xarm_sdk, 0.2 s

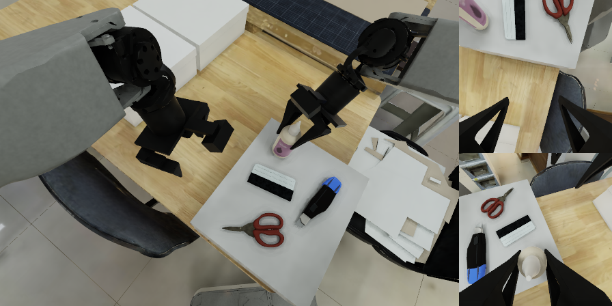R 496 0 168, -31 54 -78, 87 49 -1, 39. L 471 200 169, -15 -26 -95, -87 48 0, 88. Camera 277 169 578, 42 -10 -90, -8 -99 8
right.set_servo_cartesian([495.9, 0.0, 167.6, -179.5, -38.6, 119.0])
right.set_gripper_position(370)
left.set_servo_cartesian([471.1, 199.8, 169.4, 179.9, -17.6, -118.9])
left.set_gripper_position(827)

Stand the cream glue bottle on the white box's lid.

right.set_servo_cartesian([497.3, -0.5, 169.7, -179.5, -38.6, 119.0])
right.set_gripper_position(649)
left.set_gripper_position(834)
